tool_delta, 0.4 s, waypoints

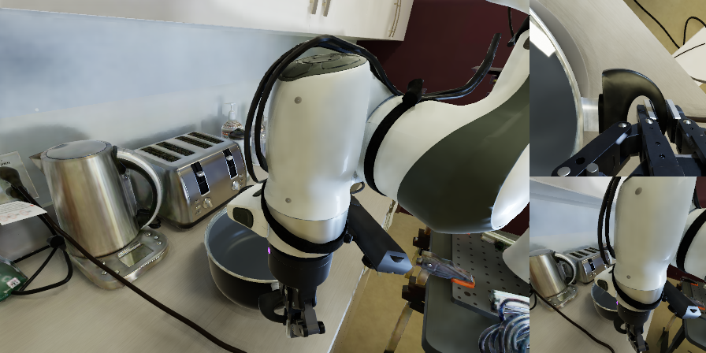R 48 355 228, 0 100 0, 20 0 -98, 13. Camera 450, 1 46 89, 100 -3 0

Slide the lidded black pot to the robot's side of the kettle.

R496498499501500500487
